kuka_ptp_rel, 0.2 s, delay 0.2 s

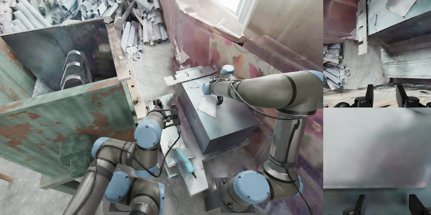R joints -82 -122 -100 -48 85 -70, 637 -344 20, 4 -7 -100, 98 -20 5, 62. L joints -102 -43 -143 -33 93 70, 312 84 336, 76 -14 -64, -65 -20 -73, 35. Camera -127 66 920, 62 3 -79, 1 -100 -3

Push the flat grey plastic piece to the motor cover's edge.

R: PTP_REL {A1 0.81, A2 0.28, A3 -0.76, A4 0.46, A5 0.01, A6 0.19}
R: GRIP(62.4)
L: PTP_REL {A1 -1.41, A2 -2.09, A3 -0.75, A4 3.86, A5 1.81, A6 1.49}
L: GRIP(34.2)
